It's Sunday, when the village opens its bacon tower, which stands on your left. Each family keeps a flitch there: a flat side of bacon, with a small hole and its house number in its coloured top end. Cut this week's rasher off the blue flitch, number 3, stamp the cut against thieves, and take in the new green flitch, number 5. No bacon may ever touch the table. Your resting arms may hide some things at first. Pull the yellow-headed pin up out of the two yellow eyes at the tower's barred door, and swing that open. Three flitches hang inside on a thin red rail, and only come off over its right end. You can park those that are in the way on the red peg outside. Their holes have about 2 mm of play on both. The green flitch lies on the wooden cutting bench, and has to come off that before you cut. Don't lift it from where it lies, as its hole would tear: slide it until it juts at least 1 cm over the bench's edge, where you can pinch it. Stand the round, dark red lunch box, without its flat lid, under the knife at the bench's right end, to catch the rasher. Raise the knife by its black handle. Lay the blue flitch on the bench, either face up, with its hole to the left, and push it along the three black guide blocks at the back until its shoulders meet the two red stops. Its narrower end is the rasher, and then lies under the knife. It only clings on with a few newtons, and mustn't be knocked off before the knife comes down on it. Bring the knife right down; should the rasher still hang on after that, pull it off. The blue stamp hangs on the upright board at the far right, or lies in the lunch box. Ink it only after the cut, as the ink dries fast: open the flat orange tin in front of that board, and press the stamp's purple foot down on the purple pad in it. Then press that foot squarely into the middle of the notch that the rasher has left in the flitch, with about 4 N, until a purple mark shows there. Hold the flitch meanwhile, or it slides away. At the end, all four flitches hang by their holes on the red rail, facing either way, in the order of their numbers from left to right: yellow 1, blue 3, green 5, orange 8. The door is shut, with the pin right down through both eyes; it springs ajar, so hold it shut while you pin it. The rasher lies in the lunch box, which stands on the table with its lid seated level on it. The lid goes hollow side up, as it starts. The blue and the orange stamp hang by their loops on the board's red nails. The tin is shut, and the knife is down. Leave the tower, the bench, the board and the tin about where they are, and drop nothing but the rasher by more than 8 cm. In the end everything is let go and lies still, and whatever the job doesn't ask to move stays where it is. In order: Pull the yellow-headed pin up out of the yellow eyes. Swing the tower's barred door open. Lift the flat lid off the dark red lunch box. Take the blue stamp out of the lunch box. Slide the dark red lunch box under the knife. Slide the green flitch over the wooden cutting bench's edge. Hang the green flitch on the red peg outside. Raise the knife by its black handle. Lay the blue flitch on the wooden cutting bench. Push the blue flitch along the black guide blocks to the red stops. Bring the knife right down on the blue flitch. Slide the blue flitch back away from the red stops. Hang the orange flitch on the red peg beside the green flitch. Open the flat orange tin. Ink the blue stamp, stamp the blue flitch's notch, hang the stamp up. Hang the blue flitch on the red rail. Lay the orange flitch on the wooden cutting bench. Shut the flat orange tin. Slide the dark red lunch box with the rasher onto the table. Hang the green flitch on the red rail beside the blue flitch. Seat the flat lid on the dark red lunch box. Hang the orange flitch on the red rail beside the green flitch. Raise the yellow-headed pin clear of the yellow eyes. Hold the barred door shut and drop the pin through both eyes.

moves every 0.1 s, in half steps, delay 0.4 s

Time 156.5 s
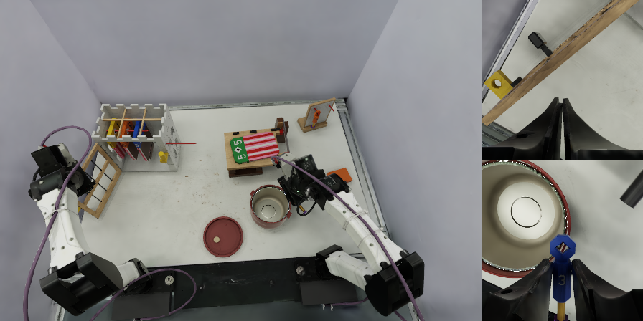C561 R545721331470586540582502557019 L376701338465582545577498563000

R581510485506486502490
R575514491510486501490
R570516496512486501490
R544510499512484501490
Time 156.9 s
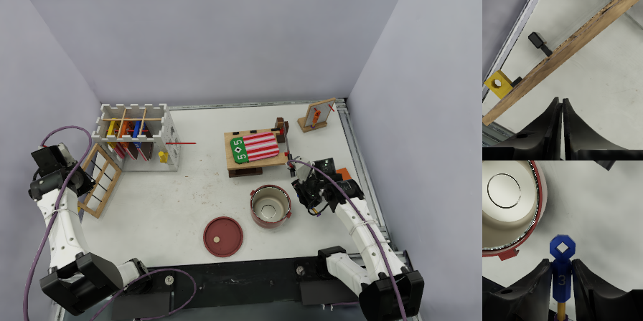C561 R556722330470586541582501557019 L376701338465582545577498563000

R542518509514488501490
R539530517516492501490
R552542525518500499490
R546534527516500499490
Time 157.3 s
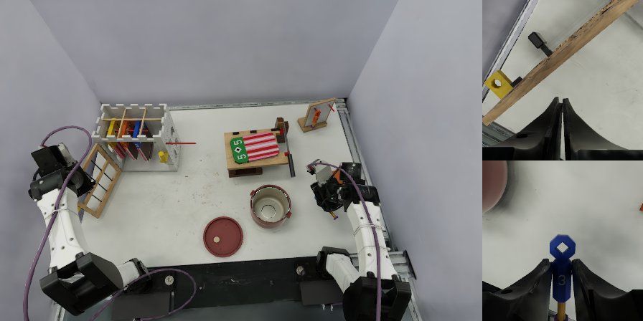C561 R571726329473586544584499554019 L376701338465582545577498563000

R532542526516496499490
R523552521514492501490
R519564515512494501490
R513546515512494501490
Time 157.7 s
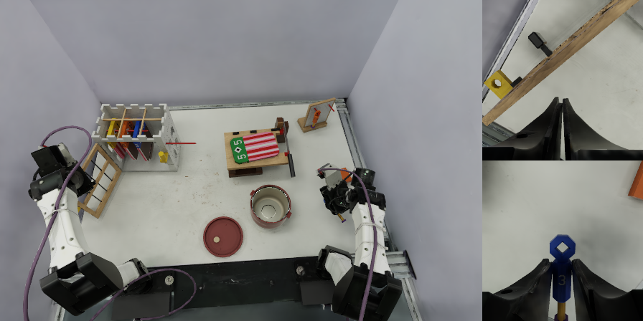C561 R579733329476586546587497550019 L376701338465582545577498563000

R505532514510494503490
R501524512510494505490
R496528504506494506490
R492528497501496508490
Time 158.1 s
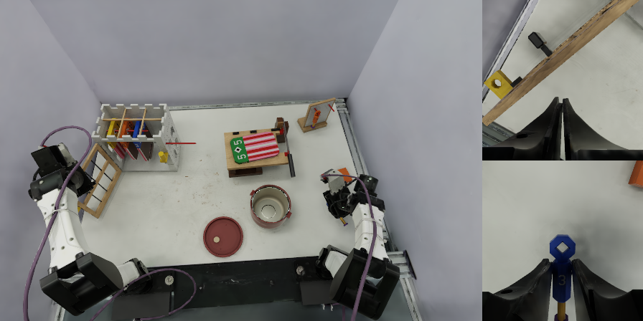C561 R582744328477586546587497549019 L376701338465582545577498563000

R492520499504494506490
R494512506506494506490
R492510501504494506490
R488508499504494506490
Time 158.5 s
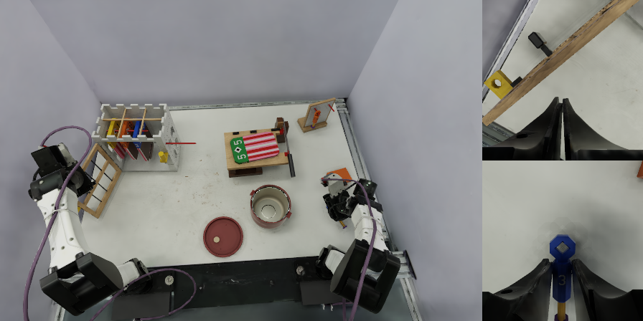C561 R583749327477586545588498548019 L376701338465582545577498563000

R484508497501494508490
R484510495501494508490
R484508495501494508490
R486504499501494508490
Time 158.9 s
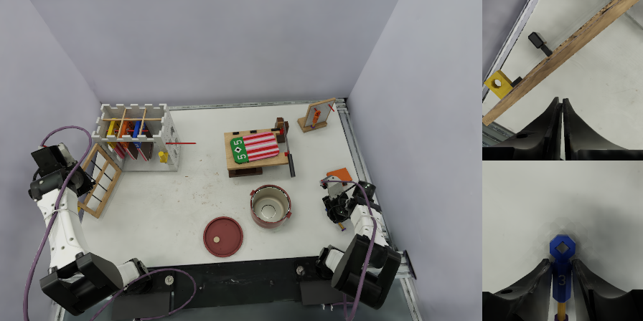C561 R583751326477586545588499547019 L376701338465582545577498563000

R486504497501494508490
R486504497501494508490
R486504499501494508490
R486504499501494508490
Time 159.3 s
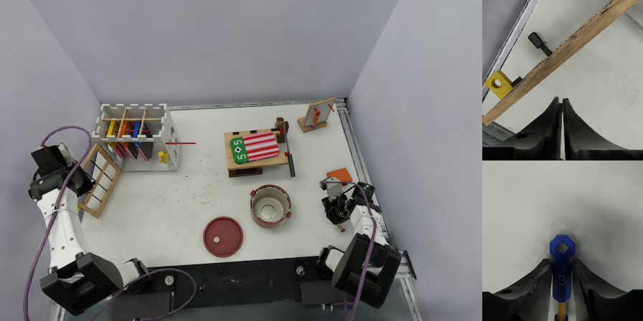C561 R583752326476587544588500547019 L376701338465582545577498563000

R486504497501494508490
R486504499501494508490
R486504499502494506490
R486504497502494506490
R486504497502494506490
R486504495500494506490
R488504495500496506490
R490504493
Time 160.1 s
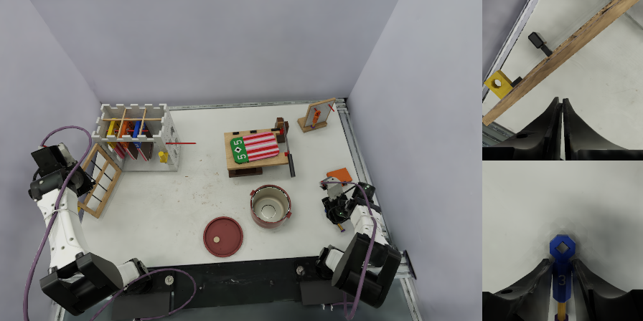C561 R583752326475586544588500548019 L376701338465582545577498563000

R490504493
R490506493
R490506493
R490506493498498504526
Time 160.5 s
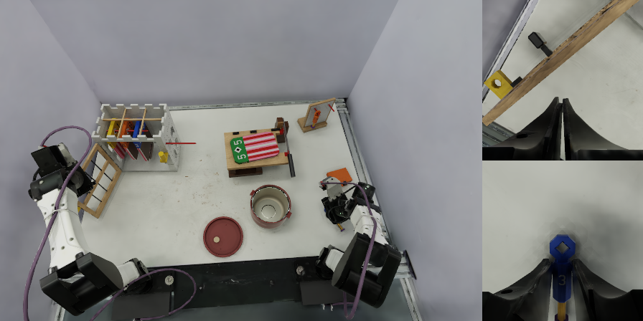C561 R582752326474586545587500549019 L376701338465582545577498563000

R490506493498498504526
R490504493498498504524
R494500496
R496500494
R498500494
